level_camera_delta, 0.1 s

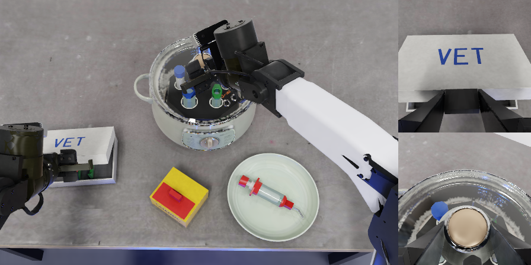R 7 573 462, -41 64 66, 85 0 53, 45. L -279 643 277, -4 82 58, 100 0 7, 34. Camera 754, 0 88 47, 100 0 0

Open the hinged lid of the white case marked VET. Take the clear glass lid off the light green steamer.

R499478501499500499455 L499482521493501499496
